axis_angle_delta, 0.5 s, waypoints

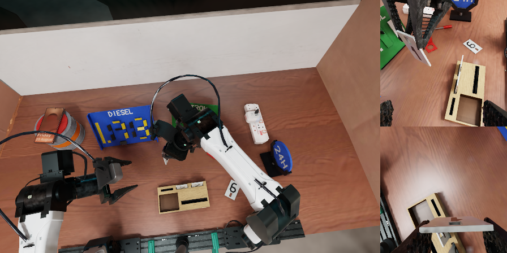R 285 12 237, 1 54 -84, 90 -37 -23, 43. L 208 124 278, 24 -83 -50, -96 -28 0, 71. Camera 49 -50 878, 45 -3 -89, -10 -99 -2

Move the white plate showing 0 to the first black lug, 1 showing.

right position: -4.9 3.1 4.1; rotation: 0.47 -0.29 0.83 27.9; gripper: 3.3
left position: 0.0 0.0 -0.1; rotation: -0.04 0.99 -0.15 0.4; gripper: 7.2
